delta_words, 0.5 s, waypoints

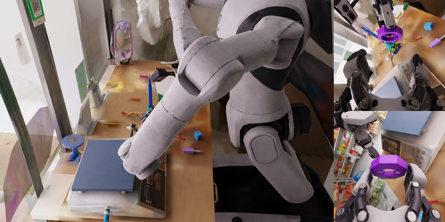R 8 615 865, -42 44 -80, -44 67 60, 68. L -23 602 784, 22 23 95, 65 69 -32, 80. Camera 825, 0 58 82, 100 0 0

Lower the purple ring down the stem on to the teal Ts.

R left 5 down 3 tipnear 1 tipleft 1 close 19 L right 0 tipaway 0 open 1
